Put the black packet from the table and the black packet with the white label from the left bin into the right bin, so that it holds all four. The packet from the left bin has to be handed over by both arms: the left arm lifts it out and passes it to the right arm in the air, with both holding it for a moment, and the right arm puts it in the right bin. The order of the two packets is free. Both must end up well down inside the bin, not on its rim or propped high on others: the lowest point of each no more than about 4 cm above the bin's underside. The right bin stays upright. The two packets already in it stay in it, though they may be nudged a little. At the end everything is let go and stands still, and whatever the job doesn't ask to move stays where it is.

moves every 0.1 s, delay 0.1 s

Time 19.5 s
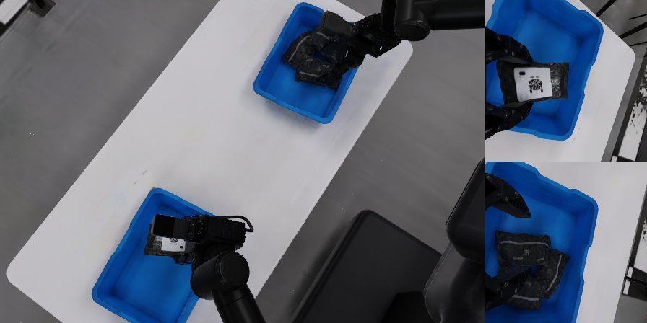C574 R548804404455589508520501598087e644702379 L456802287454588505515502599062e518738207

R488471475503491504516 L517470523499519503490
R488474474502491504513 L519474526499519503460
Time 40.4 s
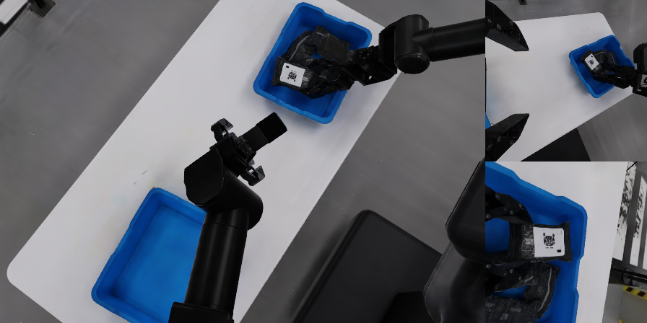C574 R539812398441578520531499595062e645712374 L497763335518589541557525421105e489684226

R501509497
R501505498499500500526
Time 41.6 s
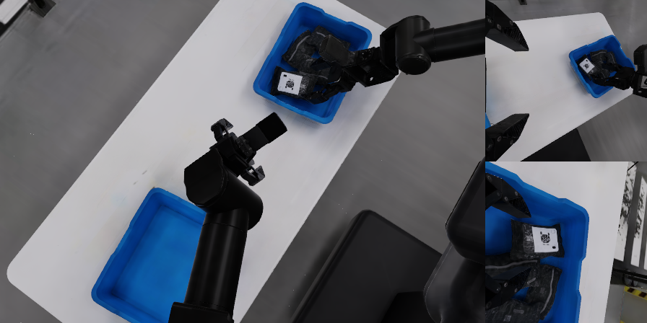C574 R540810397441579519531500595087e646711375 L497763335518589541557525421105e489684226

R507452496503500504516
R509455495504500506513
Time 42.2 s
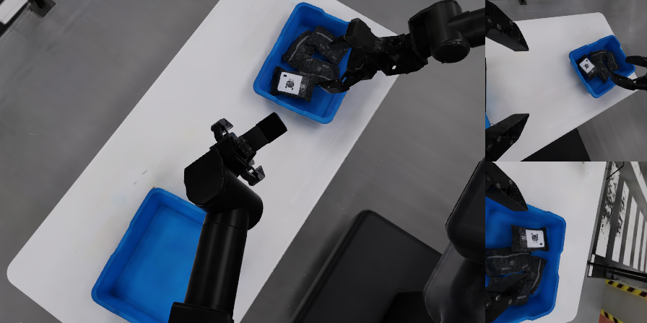C574 R545784396433570525532496595104e659693377 L497763335518589541557525421105e489684226

R503499496
R501502497
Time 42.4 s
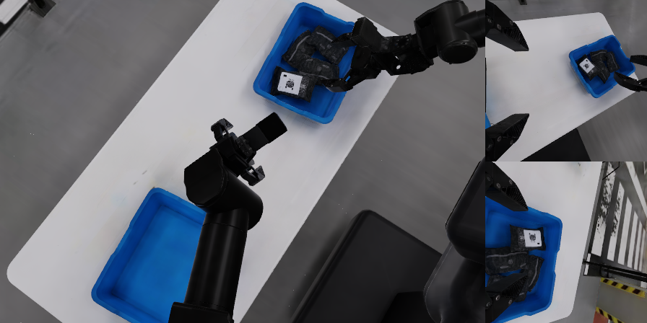C574 R545782396432568526532496595104e660690376 L497763335518589541557525421105e489684226

R501502498
R501502499
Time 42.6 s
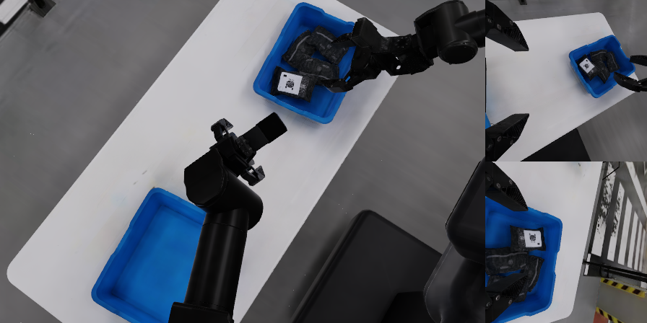C574 R545782395432568526532495595104e660690376 L497763335518589541557525421105e489684226

R501502499
R501502499
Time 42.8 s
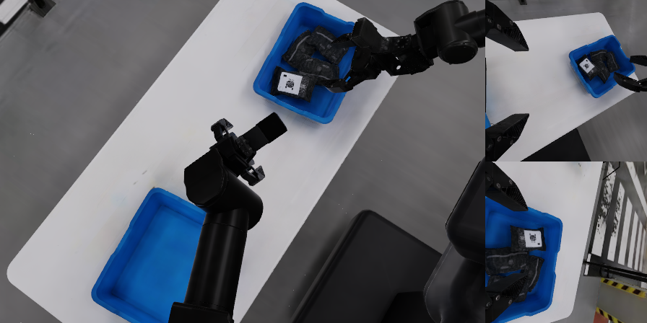C574 R545782395432569526532495595104e660690376 L497763335518589541557525421105e489684226

hold
hold
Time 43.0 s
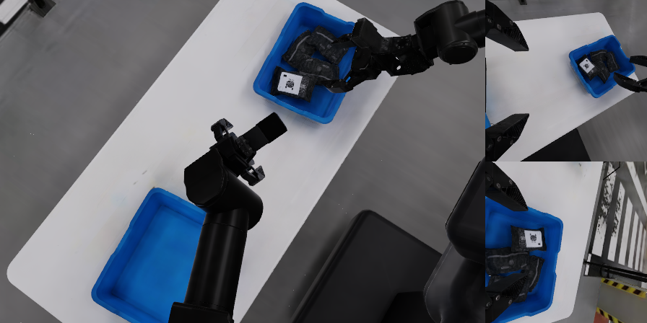C574 R546782395432569526532496595104e660690376 L497763335518589541557525421105e489684226

hold
hold
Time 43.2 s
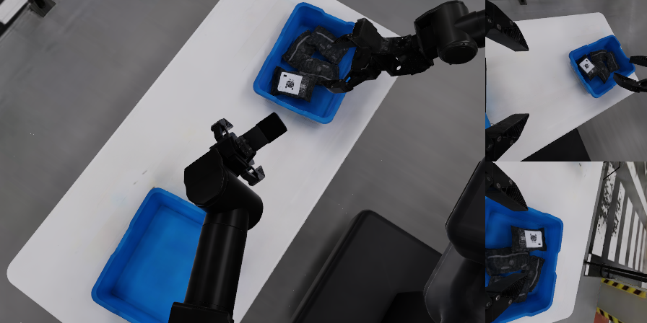C574 R546782395432569526532496595104e660691376 L497763335518589541557525421105e489684226

hold
hold
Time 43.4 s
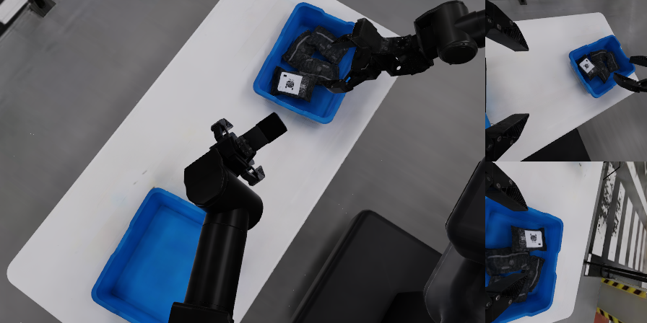C574 R546782395432569526532496595104e660691376 L497763335518589541557525421105e489684226

hold
hold
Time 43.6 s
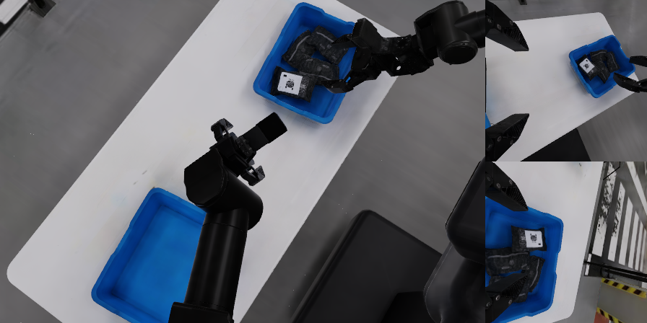C574 R546782395432569526532496595104e660691376 L497763335518589541557525421105e489684226

done
